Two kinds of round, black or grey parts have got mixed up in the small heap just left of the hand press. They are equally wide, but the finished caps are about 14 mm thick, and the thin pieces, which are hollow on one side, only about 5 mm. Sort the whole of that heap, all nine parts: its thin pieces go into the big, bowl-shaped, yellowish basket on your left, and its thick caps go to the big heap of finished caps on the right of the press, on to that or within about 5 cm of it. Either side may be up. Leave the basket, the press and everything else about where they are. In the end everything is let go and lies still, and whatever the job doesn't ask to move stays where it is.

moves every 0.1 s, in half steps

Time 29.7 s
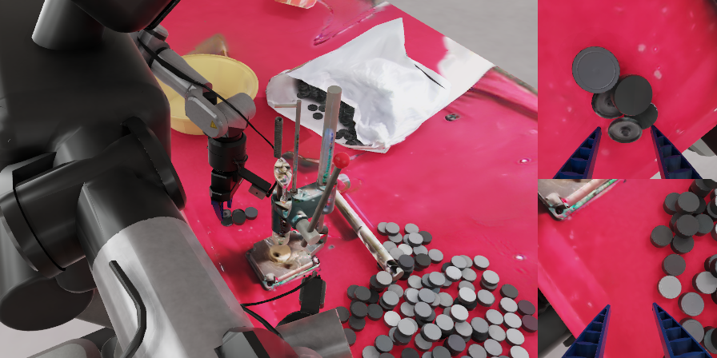C545 R517702338514589543598494480044e500589267 L472718433495599487469486406049e427623476

R414482482498518514500 L496508497500500500472
R445490489498510510500 L496504499500500500472
R477494494499504504500 L498502500500500500484e508492503
R494496499e487502492 L498502500500500502490e508492503
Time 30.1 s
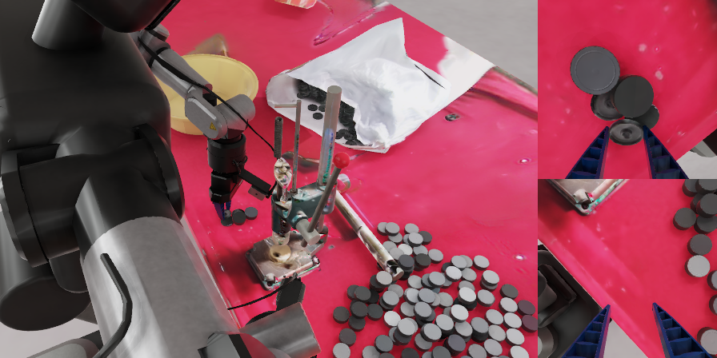C545 R507700336512590542596500474044e496587264 L471719433495599487469486406033e428623476

Re489506494 L498488500500500502490
L498476500500500500490
L503454505501500494490
L503440509501500492490
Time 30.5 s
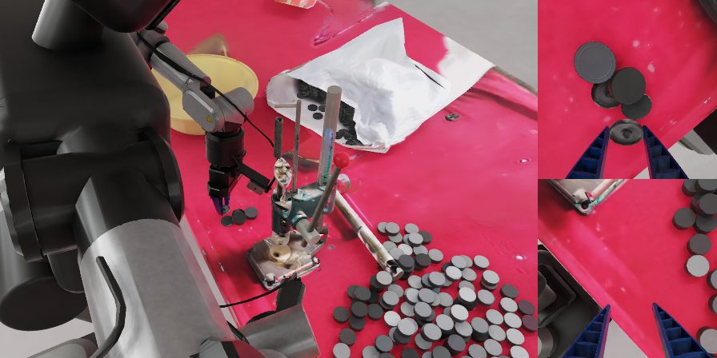C545 R507700336512590542596500473044e495587264 L471713433496599487469487406033e426619478

L505434523505500479490
L505434535510498465490e439442541
L497454532509498471490e443452530
L493474521505500481490
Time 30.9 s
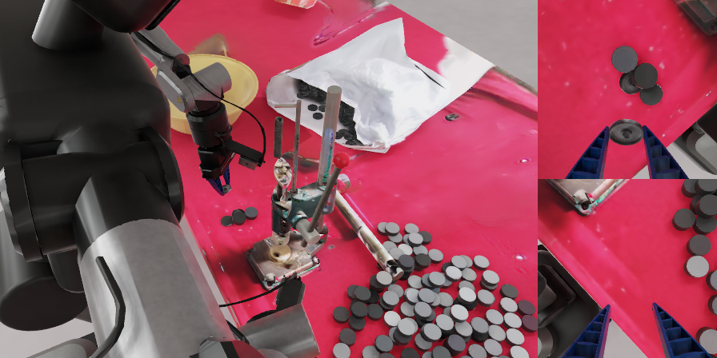C545 R507700336512590542596500473044e494587263 L472701439516598493468498405033e417610485

L495490509502500490490
Re492504497 L497496504
Re492504497
hold
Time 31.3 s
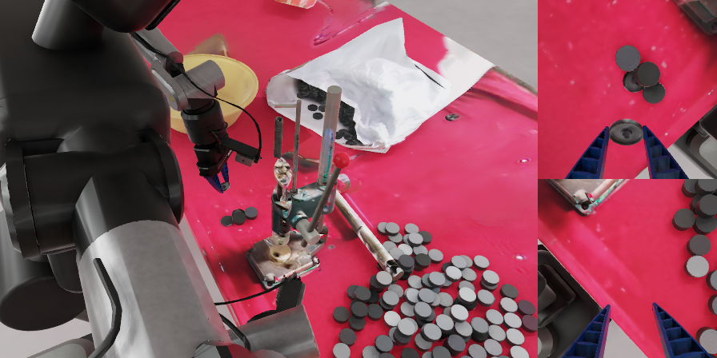C545 R507700336512590542596500473044e494587263 L472701440519598493468500405033e415609485

hold
hold
hold
hold
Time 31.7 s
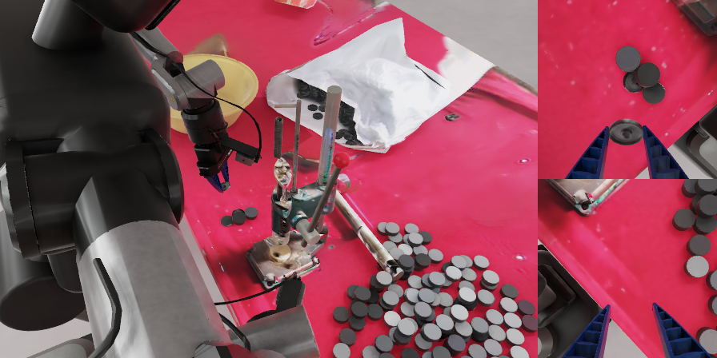C545 R507700336512590542596500473044e494588263 L472700440519598493468500405033e414609485

hold
L496496514502498500490
L494492525502496500490
L492480553504492499490
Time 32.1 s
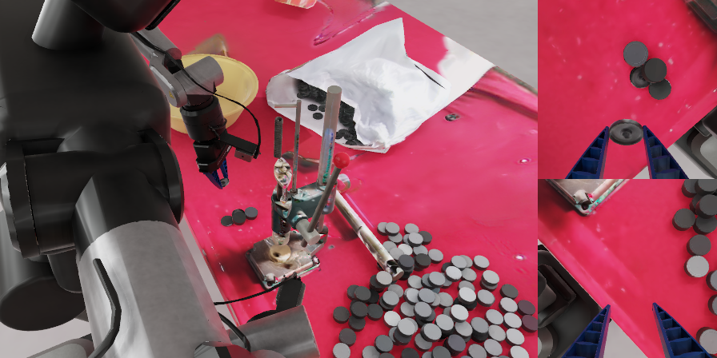C545 R507700336512590542596500473044e494588263 L471699444519598495470501404033e412605486

L488470579507488497490
R492502511500494500507 L481462606509484495490
R486504524502490500507 L478458618511484496490
R469504556504478501500 L477458622511484496490
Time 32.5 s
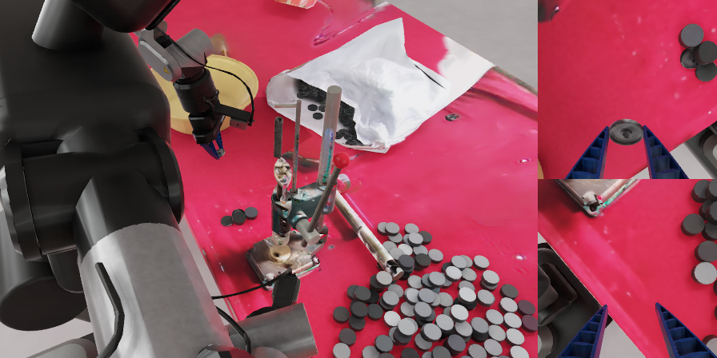C545 R504701339509590543598500480050e494591264 L467691465523597502481507402033e403590489

R455506578506466501500 L479458618511482496490
R446504601508460501500 L481464621510482498490e461442492
R445506605506460499500e516586537 L484472617509484495490e469454491
R446504613506468501500e509600548 L486482615509484495490
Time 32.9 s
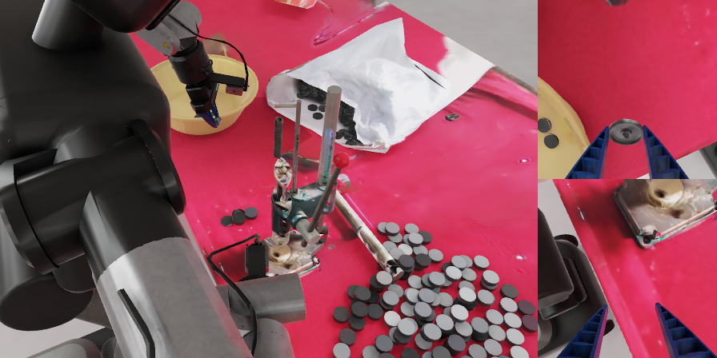C545 R493703358496589546600500507050e498606271 L464684489525596511493514401033e395578488

R448504613504478501500 L486486617510484498490
R454506614502488500500 L494494614509484497490
R452506614498496500500 L496502615509486497490
R455506617496504499500 L500510603507488497490
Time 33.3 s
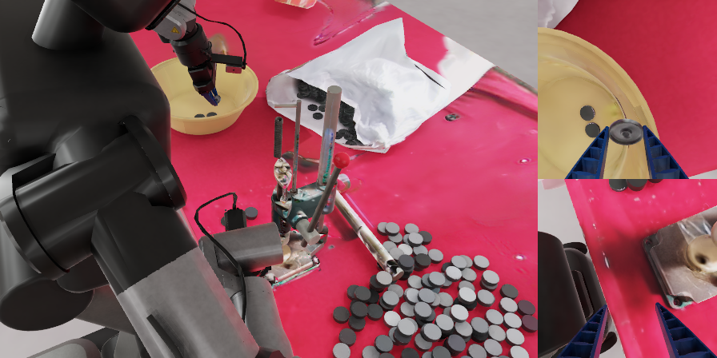C545 R483704381493589544599501514050e497628287 L462684512525595520504520402033e395577488

R455504618496510499500 L502514591507488497490
R458506615496514499500e458586625 L502522579505490497490
R458506615496514501500e456568627 L501530571505492497490
R471508605495526503500 L498544566504492499490
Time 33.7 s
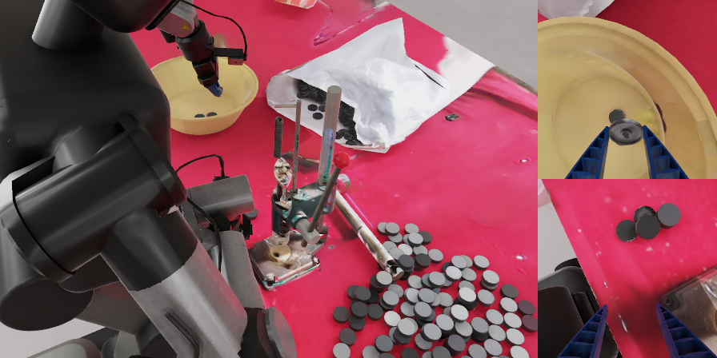C545 R475706404498591541600501502050e490644311 L462689529525593525511523403033e397585488

R487506597497536506500 L498554562502494498490
R498508575499542508500 L498562552502494498490
R513506561501544506500e490502565 L495564544e519572493
R519510546501548508500e500498553 L495570532e522574489
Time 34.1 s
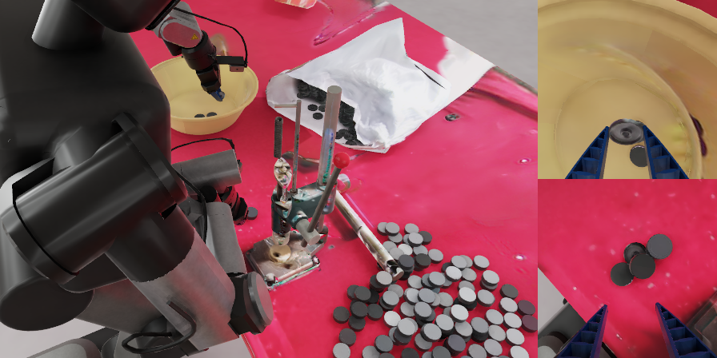C545 R475707418506591540595507469050e483648328 L462701539525593527513525404033e402598488

R529508545501550506500 L494576525
R521506532501538506500 L496558515
R513504520501526504500e508494526 L501536508
R509504507500514502500e518492513 L503516507500498498514
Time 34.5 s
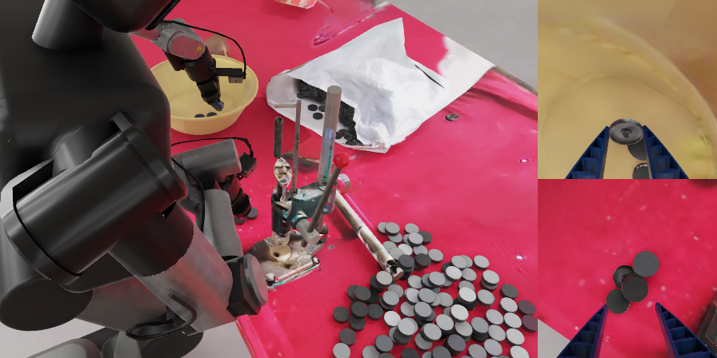C545 R479708424512591539584512446050e482647334 L460712542525593527514524404035e406607486

R508502503 L506504501500498498512
R502504498 L504498503502500500508
hold
hold
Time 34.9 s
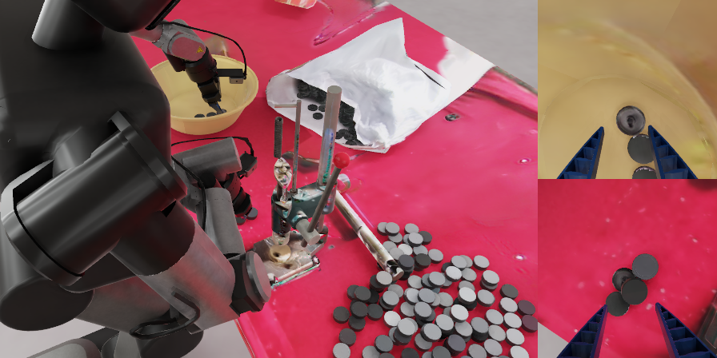C545 R479708425513591539584511446050e483647335 L461712543525593528515525404044e407608486

hold
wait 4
R505512505 L503488496
R509526509 L503476492
R510538514e522488516 L502452484
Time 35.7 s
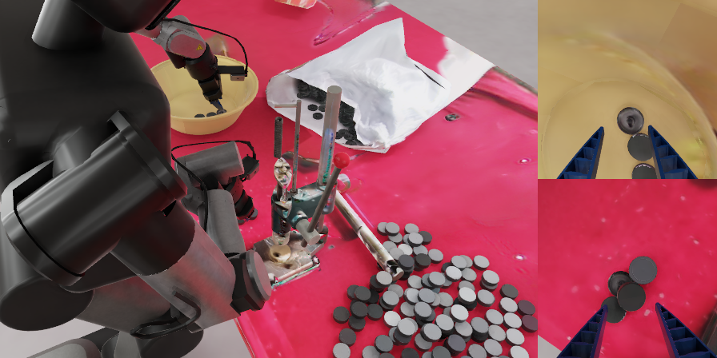C545 R480712426513591539583511446050e483647336 L462708541525593528515525404044e405604487

R509544518e523486522 L502436476
R512532512 L503432470498504500500
R503516507 L504436464498506502500
R497504506500498500471 L503442458495506503500
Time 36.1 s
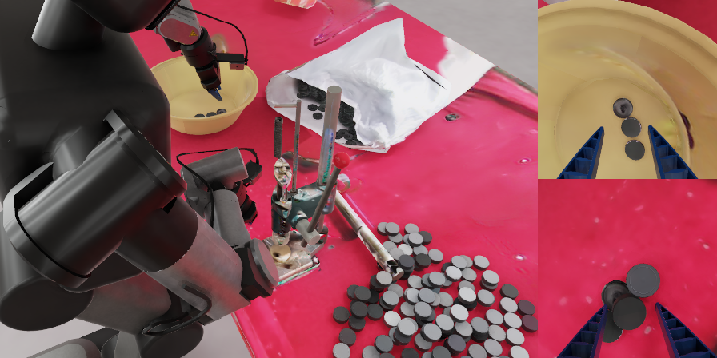C545 R482718428513591538584510446044e486645339 L462694535525593526513524404044e400592488

R498500502500498500471 L506448450493508503500
R498498502500498500483e514494504 L503458444493510503500
R498498502500500500488e514492504 L502466438491512503500
R500484502500500498488 L499476431489516504500
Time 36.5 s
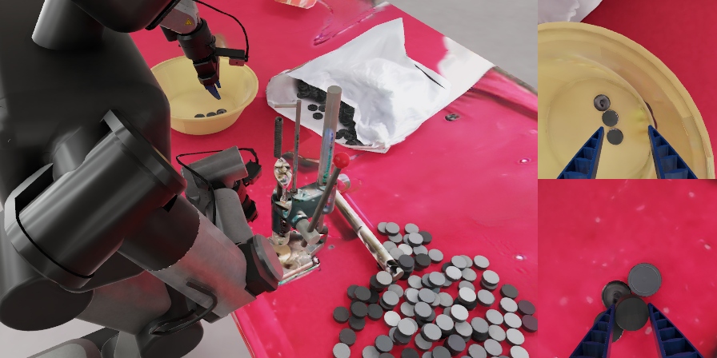C545 R482717428513591538584510447034e487644339 L463686522525595518504518402044e397584488

R498472502500500500488 L499482427489518506500
R492454497502492500490 L498488409487522508500
R490442488500484498490 L503490393484526510500
R478458470499466494490 L502492397485526508500e496506499
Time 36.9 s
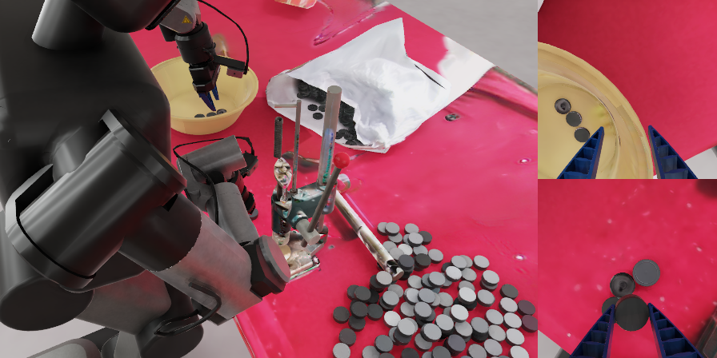C545 R480709426511591539589509455034e491643337 L463684503520598505487508401044e396580488

R470476459499452492490 L505492406485524506500e498510500
R462492443498444490490 L500498433489514506500
R459492441498438490490e559466471 L502498460493510503500
R467496454497454493490e551466486 L501498482
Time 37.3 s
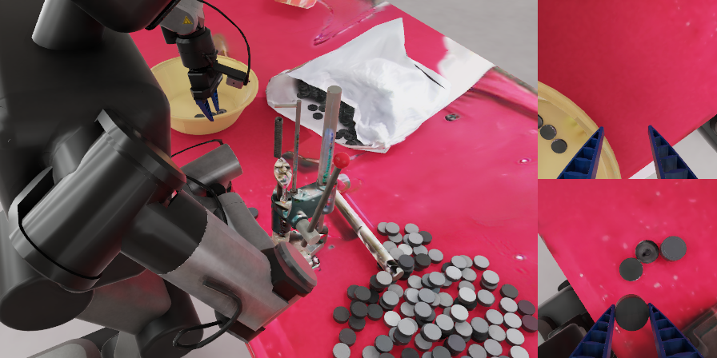C545 R472706415501592540600502493034e499639330 L463683491517598497476501403044e396581488

R484496471497472493490 L499500492
R492498487498486498490
R497500493
hold
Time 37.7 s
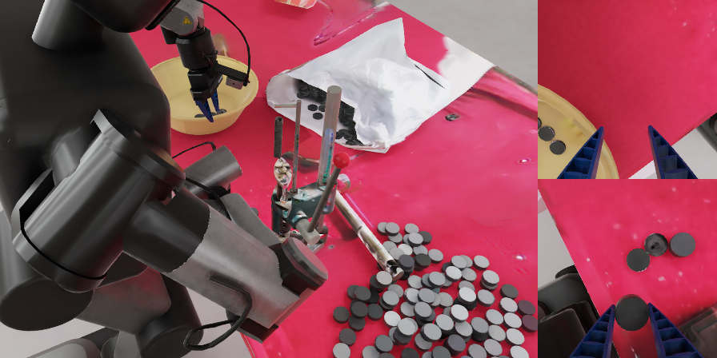C545 R471706413499592539600500503034e503637330 L463683490517598496476500403044e396581488

hold
hold
R502498486
R508498475502498500490
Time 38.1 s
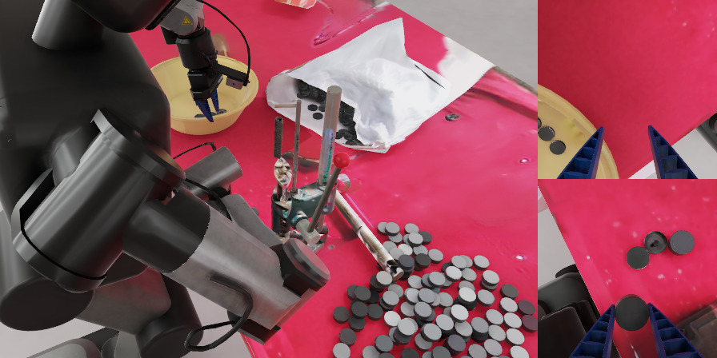C545 R472706411499592540600500503034e504636327 L463683490517598496476500403044e396581488

R521498447504494501490
R528496421504492501490
R538496401504490501490
R539494393506488501490
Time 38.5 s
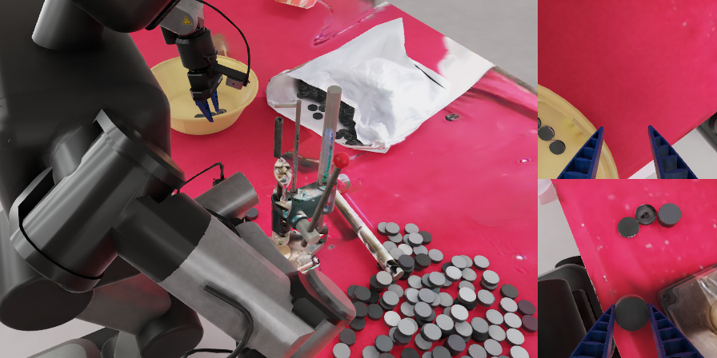C545 R478704396495590544599500511034e509629309 L463683490517598496476500403044e396581488

R542496389504490501490
R539496395504492501490
R543498406502490498490e495428404
R546500412501488496490e492430422
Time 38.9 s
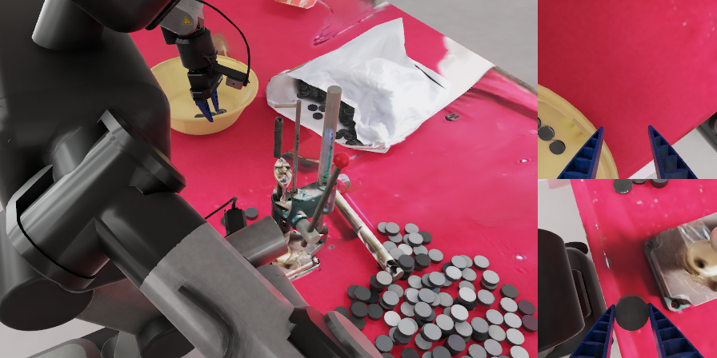C545 R486703376492588546598499520034e511614288 L463683490517598496476500403044e396582488

R558498426499488492490 L502506488500496500506
R565500431496486487490 L504510476500494500506
R576502443495482483490 L509524443498490502500
R583504450493480481490 L513534419500486502500
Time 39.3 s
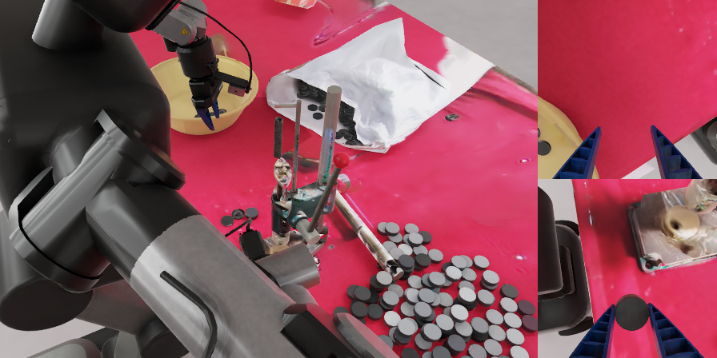C545 R499703363494590544594491533034e512600281 L464687483516599498484501401049e397586488

R602504457490476474490 L519542392498484502500
R618506458487472470490 L521546380498480502500
R621506462487470468490 L522548372498480500500
R617506464487472468490 L522548372498482500500
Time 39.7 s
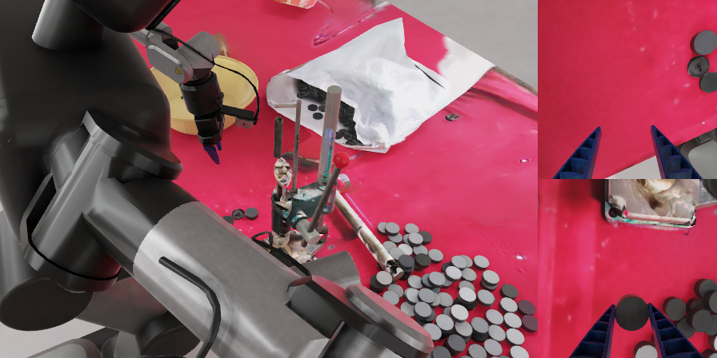C545 R521705355505593535581475554034e515593283 L468696459516599500501500400049e404604486

R587518473492480476490e503500505 L520550370498480502500e551622457
R560528481494488485490e501516504 L520550370498480502500e555622444
R526542490497496495490 L516544383498482502500
R509550497 L513538401499484504500
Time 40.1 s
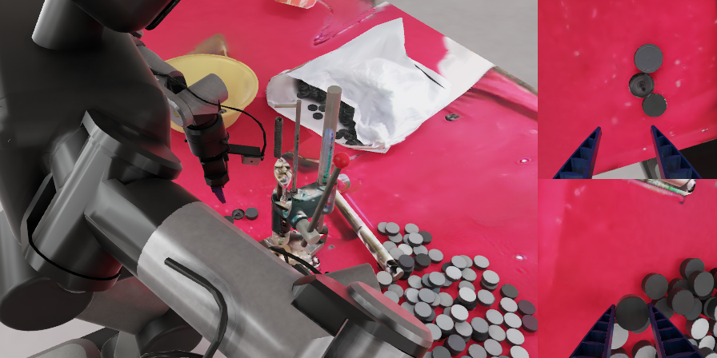C545 R532711352511594533573470561034e516595285 L471706435514599503516500401049e413625476

R498544498 L512526433500490502500
R497534495 L507516457498496500500
R498518498500500500514 L502508486e499520482
R498506498500500500511 L499504496e496512489
